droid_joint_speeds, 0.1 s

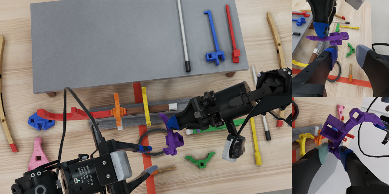R joints 41 46 -68 77 -62 -23 67, 244 -52 173, -13 86 -50, -24 46 86, 18. L joints -1 -50 40 112 -21 -33 -1, 181 -2 212, 18 -92 -35, -98 -17 -4, 26. Camera 130 14 824, 26 -3 -97, -12 -99 0

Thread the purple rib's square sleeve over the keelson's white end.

[-0.05, 0.05, 0.01, 0.13, -0.07, 0.05, -0.10, 0.96, 0.00, 0.00, 0.00, 0.00, 0.00, 0.00, 0.00, 0.74]
